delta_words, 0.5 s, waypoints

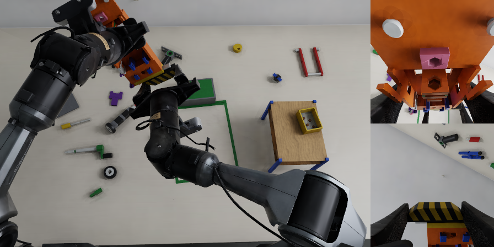R -51 611 382, -8 33 94, -88 41 -22, 79. L -132 519 413, 15 71 69, 89 -41 22, 80. Camera 850, 0 91 41, 100 0 0

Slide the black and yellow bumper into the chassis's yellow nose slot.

R left 18 down 4 near 6 ccw 1 tipleft 1 close 41 L ccw 1 close 41
